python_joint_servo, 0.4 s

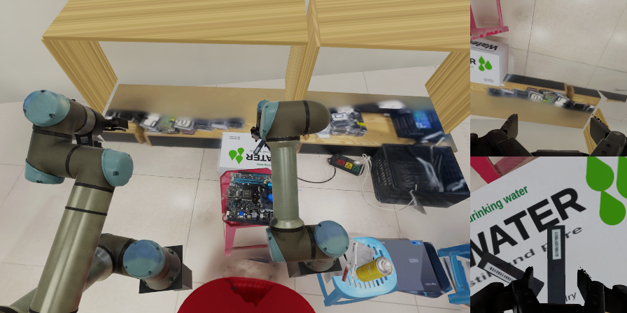R joints 87 -34 91 -147 -91 37, 668 -201 277, 0 0 -100, 63 78 0, 58. L joints 73 -128 112 -103 -81 -15, 369 376 885, 49 2 -87, -2 100 1, 88. Camera -181 10 1551, 52 -3 -86, -10 -99 -2
right.servo_j([1.524, -0.600, 1.592, -2.568, -1.580, 0.645])
right.gripper.move(0.058)
left.servo_j([1.279, -2.227, 1.961, -1.802, -1.421, -0.256])
left.gripper.move(0.088)

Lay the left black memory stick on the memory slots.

right.servo_j([1.524, -0.589, 1.589, -2.575, -1.580, 0.646])
